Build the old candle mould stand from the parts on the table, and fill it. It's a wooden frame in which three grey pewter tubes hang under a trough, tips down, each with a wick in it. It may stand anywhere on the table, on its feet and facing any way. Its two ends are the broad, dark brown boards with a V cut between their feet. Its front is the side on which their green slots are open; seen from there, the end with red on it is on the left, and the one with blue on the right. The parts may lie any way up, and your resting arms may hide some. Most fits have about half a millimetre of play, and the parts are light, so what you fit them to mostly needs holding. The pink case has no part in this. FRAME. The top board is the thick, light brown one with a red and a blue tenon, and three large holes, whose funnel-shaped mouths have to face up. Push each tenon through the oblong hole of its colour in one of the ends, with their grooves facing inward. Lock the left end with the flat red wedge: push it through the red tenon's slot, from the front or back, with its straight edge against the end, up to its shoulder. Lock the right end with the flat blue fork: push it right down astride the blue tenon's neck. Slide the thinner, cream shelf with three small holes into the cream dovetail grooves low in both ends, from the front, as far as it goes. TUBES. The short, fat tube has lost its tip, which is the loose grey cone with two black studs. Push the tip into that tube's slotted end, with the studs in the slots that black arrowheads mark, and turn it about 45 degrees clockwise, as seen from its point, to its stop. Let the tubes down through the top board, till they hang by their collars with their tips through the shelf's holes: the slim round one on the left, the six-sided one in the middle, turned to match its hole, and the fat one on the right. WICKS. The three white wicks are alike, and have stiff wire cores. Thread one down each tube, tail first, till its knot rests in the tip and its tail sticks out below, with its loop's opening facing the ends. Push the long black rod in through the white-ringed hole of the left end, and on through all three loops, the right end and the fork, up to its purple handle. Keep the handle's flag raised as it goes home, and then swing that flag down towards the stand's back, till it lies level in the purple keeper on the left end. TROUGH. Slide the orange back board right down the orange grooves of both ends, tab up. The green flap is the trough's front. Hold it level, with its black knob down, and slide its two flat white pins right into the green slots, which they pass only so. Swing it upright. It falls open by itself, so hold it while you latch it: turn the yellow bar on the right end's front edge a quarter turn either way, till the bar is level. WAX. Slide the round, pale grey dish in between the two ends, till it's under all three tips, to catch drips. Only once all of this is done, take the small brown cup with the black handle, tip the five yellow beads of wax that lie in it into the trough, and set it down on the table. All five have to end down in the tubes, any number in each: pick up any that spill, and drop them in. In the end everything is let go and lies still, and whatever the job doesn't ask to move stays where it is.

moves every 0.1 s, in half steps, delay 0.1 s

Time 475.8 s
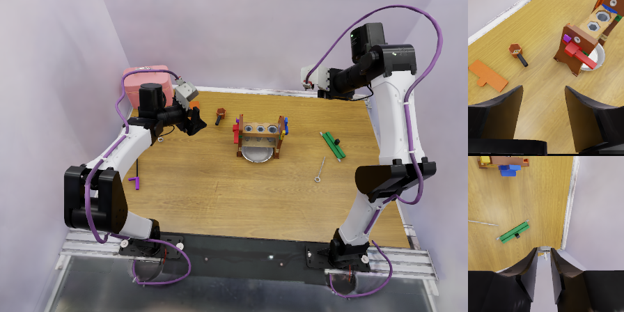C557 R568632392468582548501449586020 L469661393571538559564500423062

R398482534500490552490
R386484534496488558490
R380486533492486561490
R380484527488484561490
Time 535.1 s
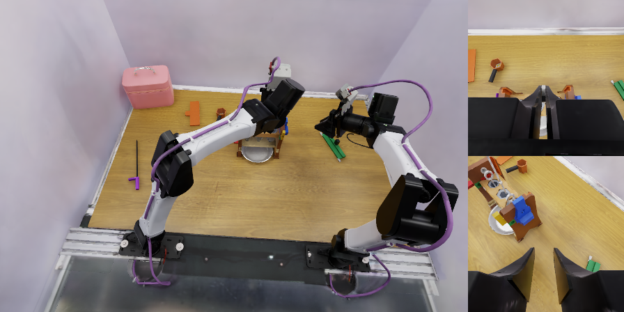C557 R572661389433537564569500572029 L528650400507537592600501492004

L469488494506492500497
L472478496508492497497
L472472496508492497497
L474470496506492498497
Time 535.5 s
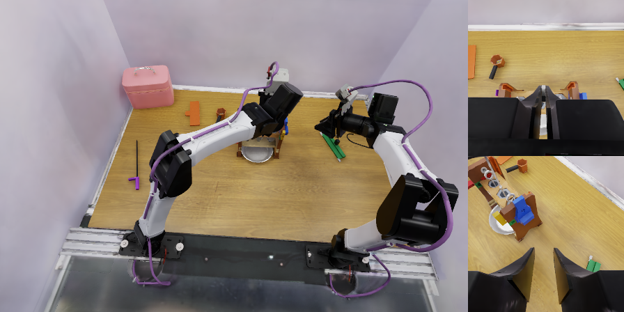C557 R572661388433537564569500572029 L527653400506538592600501493004

L476470496506492500497
L474470496506492500497
L476470496506492500497
L476472496506494500497
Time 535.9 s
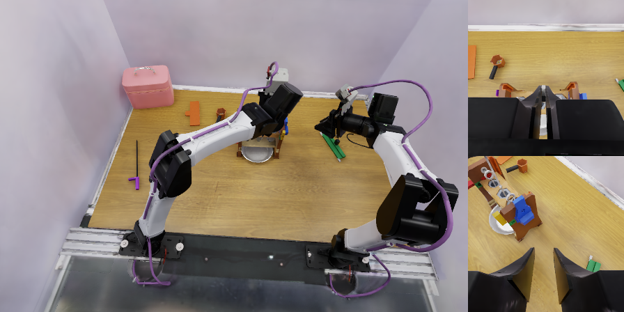C557 R572661388433537564569500572029 L527652400505538592600501494005

L482478497504494500497
L490490499
L498502502
L502510502
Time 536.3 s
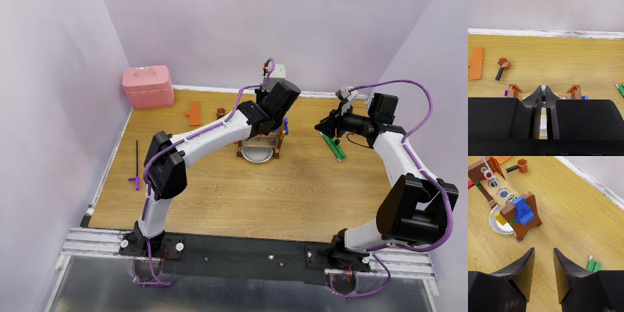C557 R572661388433537564569500572029 L524648399503535594600500497005

L502510502
L504510502
L504510502
L504510502
L504508502
L504508502
L504508502
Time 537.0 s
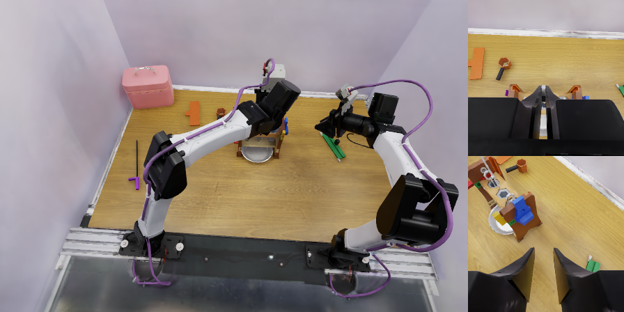C557 R572661389433537564569500572029 L524648399503535594600500497005

L504508502
L502508502
L502504500
hold
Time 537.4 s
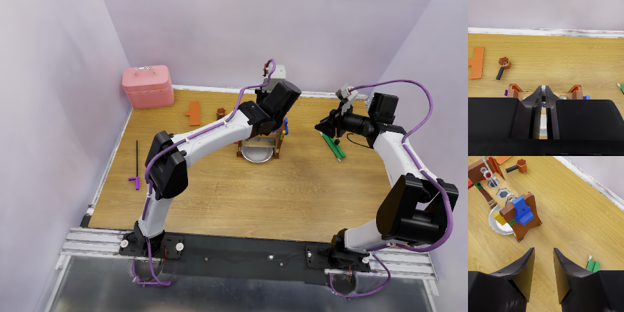C557 R572661389433537564569500572029 L524649400502536593600501497005

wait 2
L502512500
L502526500
L502538500
L502548500
L502542500
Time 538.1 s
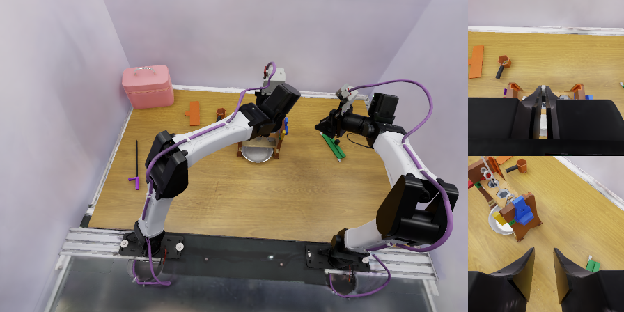C557 R572661389433537564569500572029 L524652400502536593600502497005

L504534502504502494497
L506532502504502494497
L506530502504502494497
L506526502504502494497
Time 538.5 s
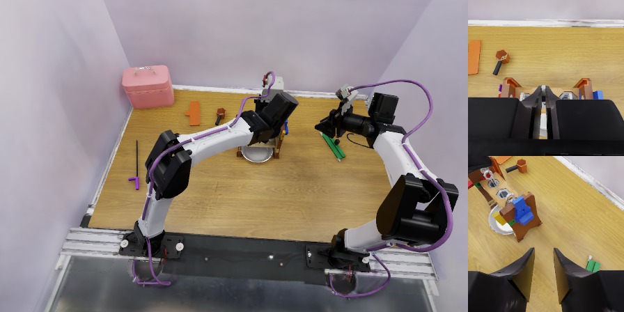C557 R572661389433537564569500572029 L523659399501537593600503497005

L506530502504502494497
L504536500504502494497
L504538500504502496497
L504538502
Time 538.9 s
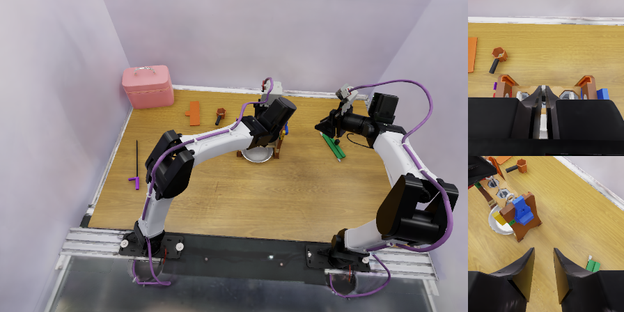C557 R572661389433537564569500572029 L523664399502537593600502497005

L506534502504502496497
L506534502
L504538502
L504538500
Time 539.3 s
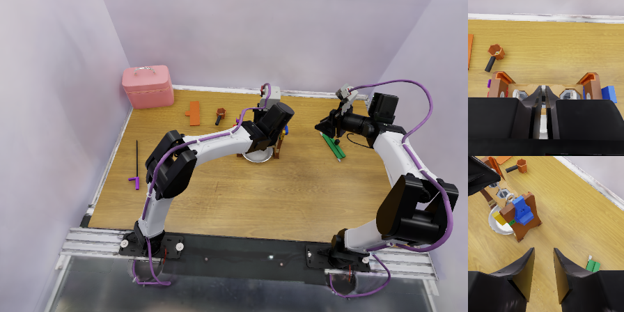C557 R572661389433537564569500572029 L524668400502536593600501497005

L504532500
L502530500
L502528500
L500532498
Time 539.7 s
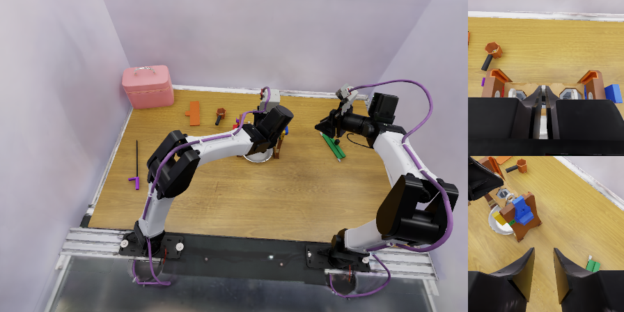C557 R572661389433537564569500572029 L524671400502536593600500497005

L502534498
L502530498
L502522498
L500516498
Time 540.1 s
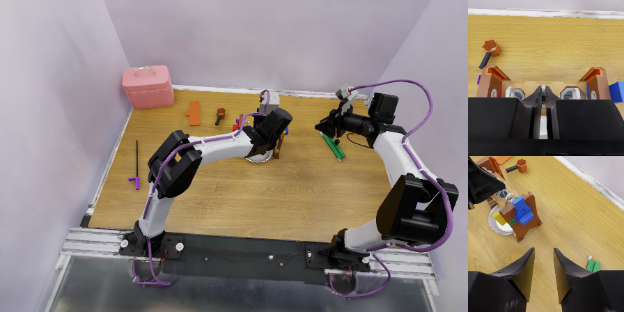C557 R572661389433537564569500572029 L524674400502536593600500497005

L500512498
L500512498
L500512498
L500510498
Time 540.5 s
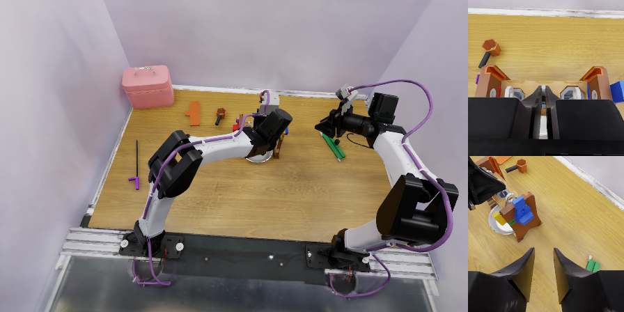C557 R572661389433537564569500572029 L524674400502536593600500497005

L502506500
hold
hold
hold
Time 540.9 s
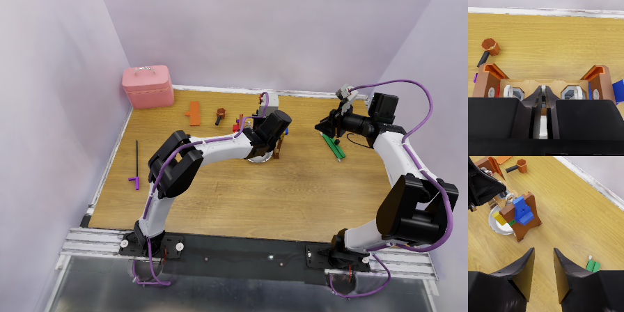C557 R572661389433537564569500572029 L524675400503535594600500497005

hold
L502502498498502500526
L502502498498500500526
L500502498500500500522
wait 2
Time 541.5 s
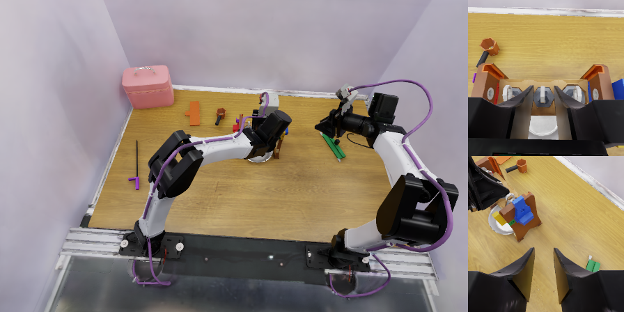C557 R572661389433537564569500572029 L524675400503535593600500497029

hold
hold
hold
hold
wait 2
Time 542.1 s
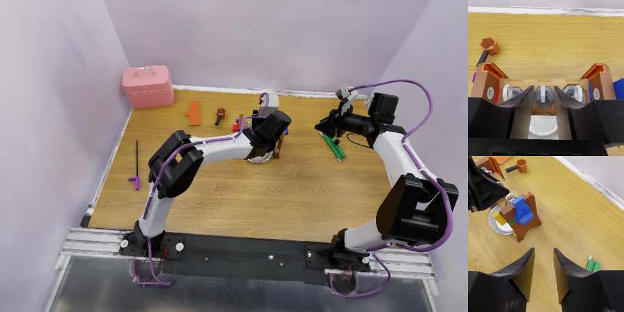C557 R572661389433537564570500572029 L524676400503536593600500497029

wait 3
L504484494
L505472486500502500500
L503460482
L499448482
L498414470
L499378462
L471370462501496492500
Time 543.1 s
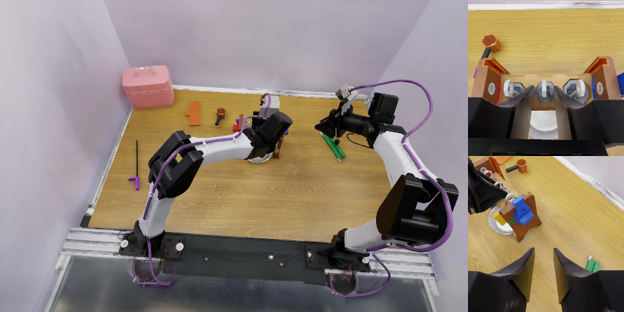C557 R572661389433537564570500572029 L524676398503538592600504495029

L439380464499492490500
L407410469496490494500
L426446475494492498500
L416480476490492501500
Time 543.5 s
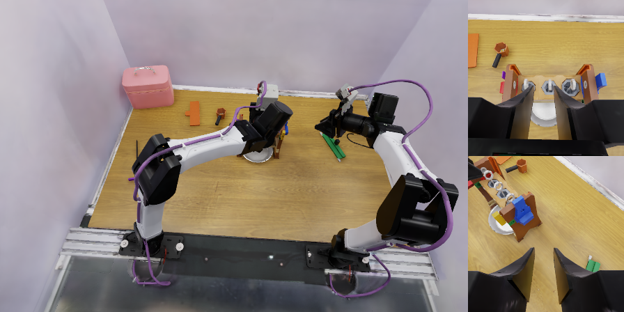C557 R572661389433537564570500572029 L521660393505537593600500495029

L414498476486492503500
L399504467484494503500
L397492463486494499500
L399486461487494493500
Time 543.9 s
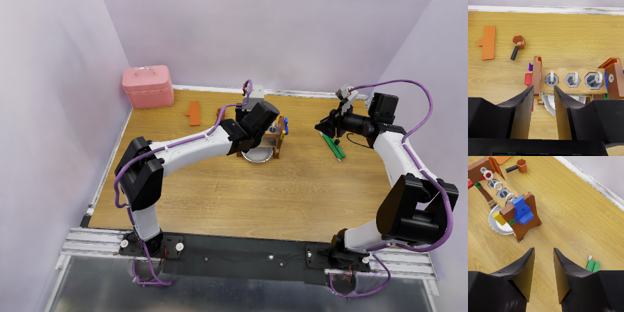C557 R572661389433537564570500572029 L507660389499542591600503499029

L405492459487494493500
L407506459486496495500
L409516459484496497500
L409522459482496497500
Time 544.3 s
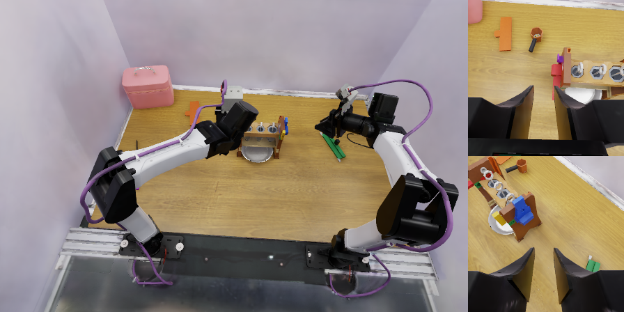C557 R572661389433537564570500572029 L494659385497545589600501502029

L409522461482494497500
L411524460482494497500
L411528460482494499500
L411532460482494499500
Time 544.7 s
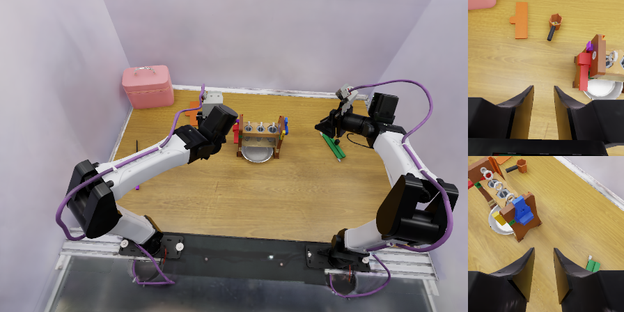C557 R572661389433537564570500572029 L478663379494551586600501507029

L413534460480496499500
L413536460480496499500
L442524470484500501500
L442526468484502503500
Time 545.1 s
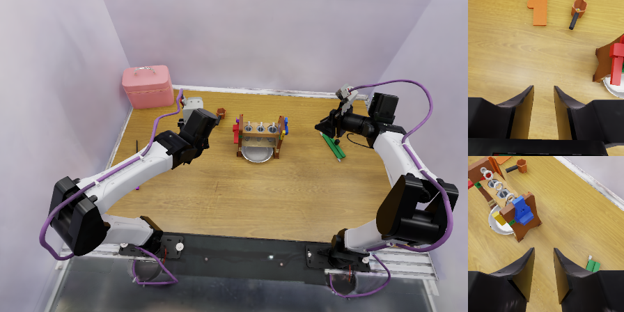C557 R572661389433537564570500572029 L464667375490557581599501512029

L440530468482502503500
L421540464480500503500
L440526470484500503500
L444526470484502503500
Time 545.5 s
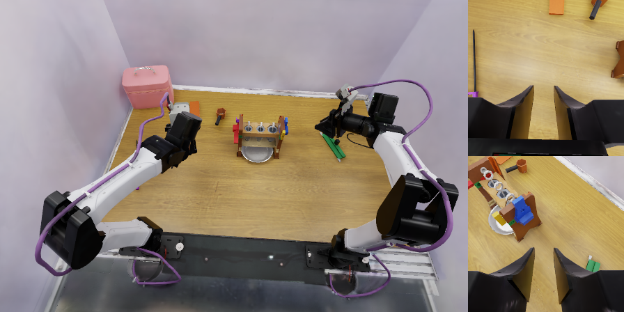C557 R572661389433537564570500572029 L454672372487562577599502516029

L443528468482504503500
L423540464478502504500
L442528468482504503500
L447526466484506501500
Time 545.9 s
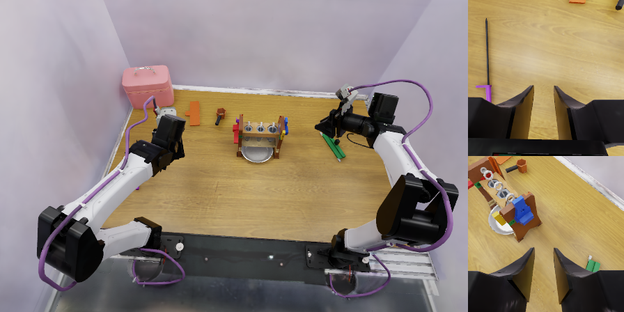C557 R572661389433537564570500572029 L443676369483566573598504519029

L449528464484508499500
L431536457480504499500
L449526466484504499500
L457526463484508499500
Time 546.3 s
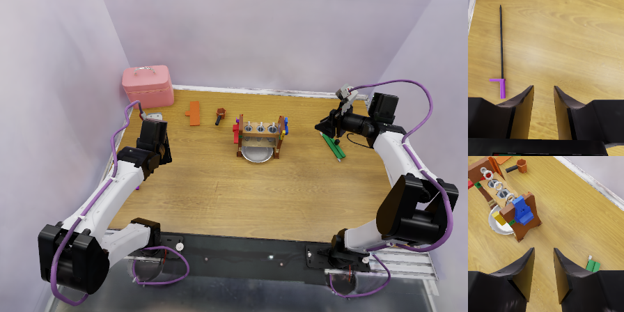C557 R572661389433537564570500572029 L433679365481570569597505522029

L459532457486510497500
L442538446484508495500
L435540439486506495500
L447538440487510493500
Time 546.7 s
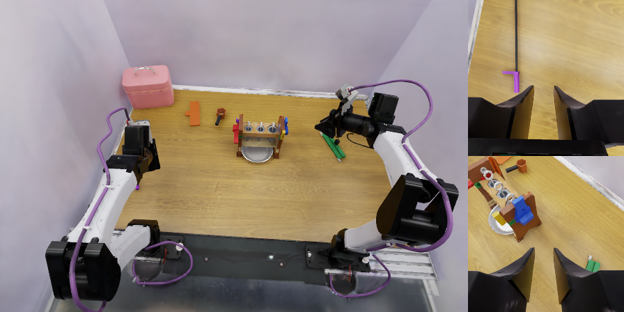C557 R572661389433537564570500572029 L423684359480574564597506524029

L462538443487512493500
L470540444491514491500
L478538447493514490500
L485536453497514490500
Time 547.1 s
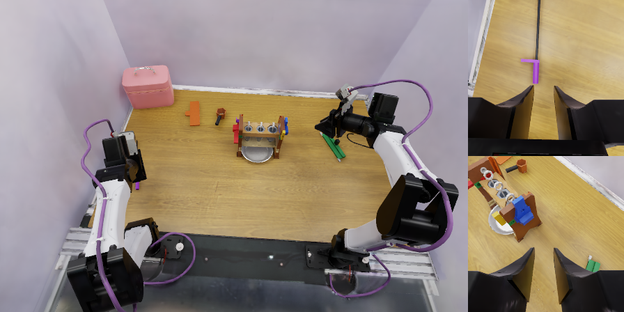C557 R572661389433537564570500572029 L412690351479577560596505528029

L494524466499514492500
L503524486499516492500
L508524499500516494500
L509526507502514494500
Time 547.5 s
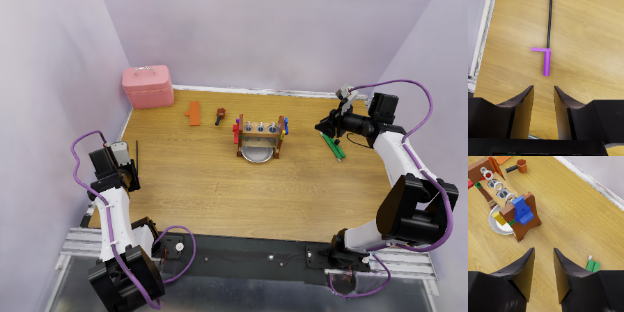C557 R572661389433537564570500572029 L408694345481578560596503527029

L505518514504510496500
L501514516506506496500
L499510518506506498500
L499510516508506497500
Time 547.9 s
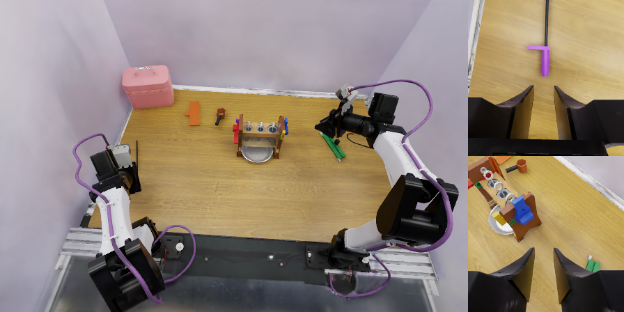C557 R572661389433537564570500572029 L409698346483579559597502525029

L497510516506506498500
L499506514506506498500
L503500512506506498500
L505496510506506498500
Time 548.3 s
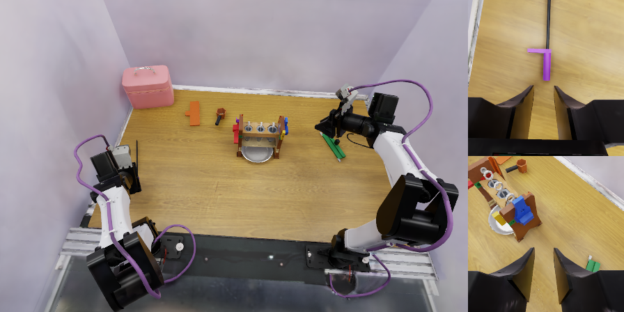C557 R572661389433537564570500572029 L408700346483579559597502525029

L507496508506504498500
L505494508506504498500
L507494508506504498500
L506494506504504498500
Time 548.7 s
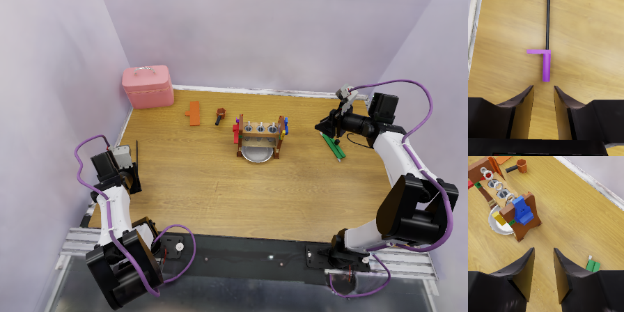C557 R572661389433537564570500572029 L408701347484579560597502524029

L504496504
L502498502
hold
hold
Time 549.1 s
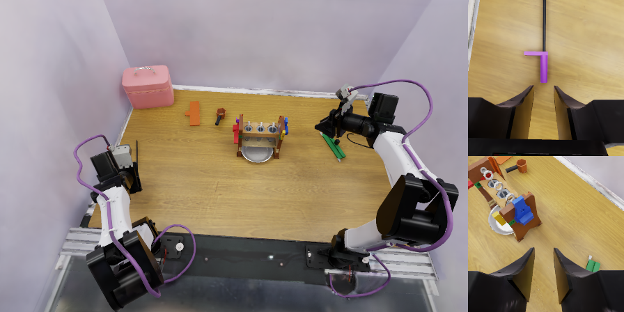C557 R572661389433537564570500572029 L408700347485578561597500523029

hold
L498506506
L499512512
L497520516
L497524516
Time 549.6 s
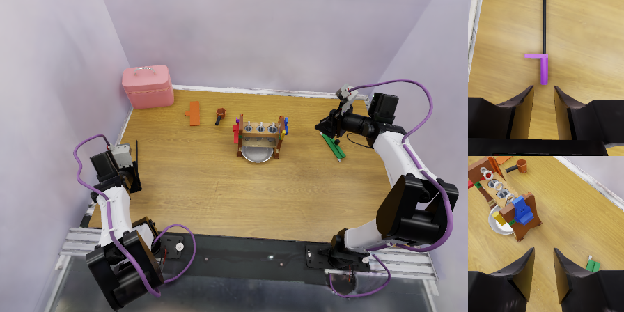C557 R572661389433537564570500572029 L408700349485577562597501522029

L495530518
L496526522
L495518520
L493514521
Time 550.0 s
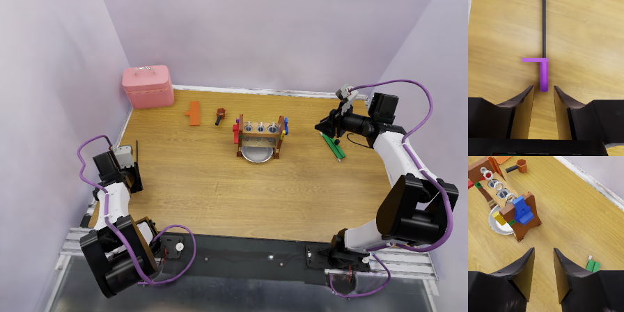C557 R572661389433537564570500572029 L408705350487579560598500522029

L493512519
L495516516
L497516514
L497516512
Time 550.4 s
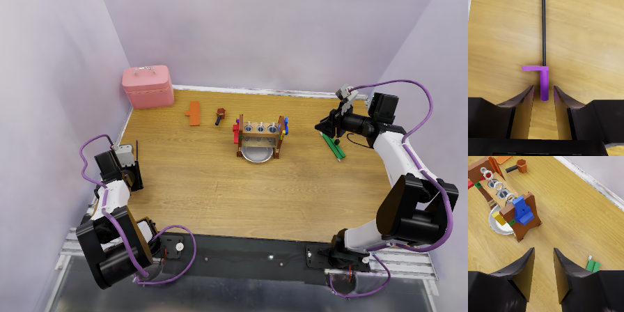C557 R572661389433537564570500572029 L407707353487578561598500521029

L499512510
L499510508
L500508504
L500506502
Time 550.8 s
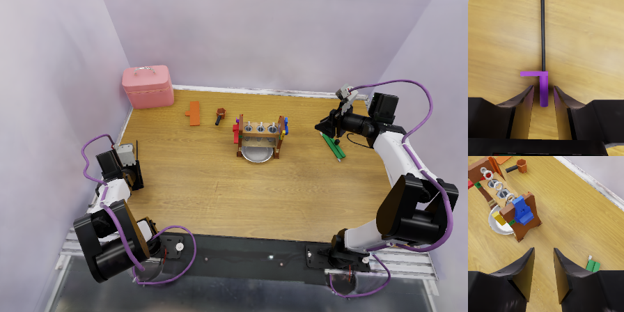C557 R572661389433537564570500572029 L407708354487577562598500520029

L500506500
L502508498
L502508498
L502506496
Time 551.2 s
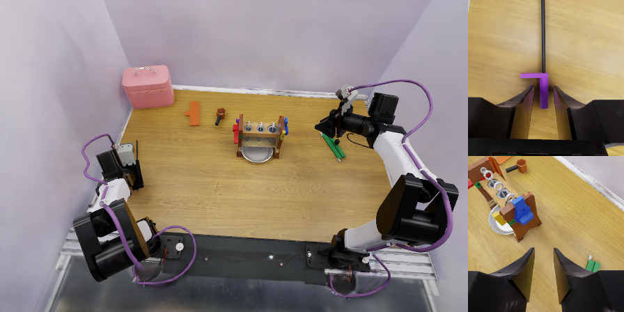C557 R572661389433537564570500572029 L407708355486577562598501521029

L500504498498498498471
L498502498500498500471
L500502498500500500482
L500500498500500500490
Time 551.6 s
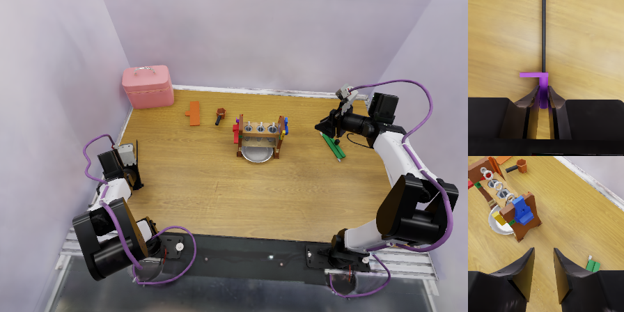C557 R572661389433537564570500572029 L407709355486578562597500522011

L500500498500500500490
L500500498500500500490
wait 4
R496506506498492494529 L500480498
R491512513495486490529 L500458498
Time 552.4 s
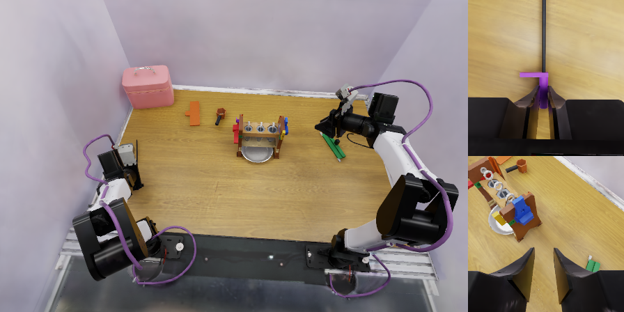C557 R572661389433538564569500572033 L407709355486577562597500522011

R488520521491474485520 L505438508502510504490
R481530519489464481500 L508420523509520511490
R473538514487454481500 L513426537515532517490
R462542503487448483500 L521444541518542523490
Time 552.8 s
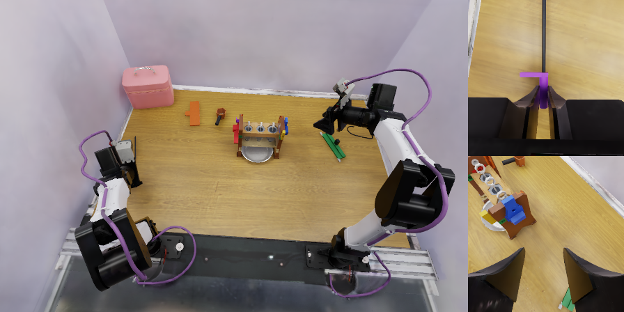C557 R573662395432544558563496577058 L407702355485576564598502520012

R455542491485444487500 L527458544518548527490
R453540481485442491500 L530458552522550528490
R450536476488440497500 L530454558528552530490
R448534470488440503500 L528454560530552532490
